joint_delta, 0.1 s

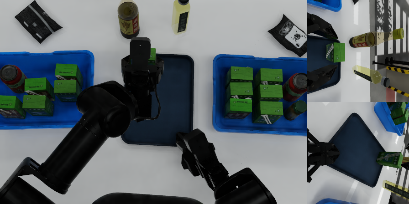R joints 15 -20 23 -111 -5 41 7, 371 -81 20, 60 40 -69, 56 -83 1, 0. L joints -26 11 -39 -85 54 40 52, 574 31 125, 71 0 -70, -1 -100 -1, 70. Camera 134 -10 1176, 28 1 -96, 3 -100 0

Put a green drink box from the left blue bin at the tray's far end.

R502500500502499507500500 L502510492487522498512501
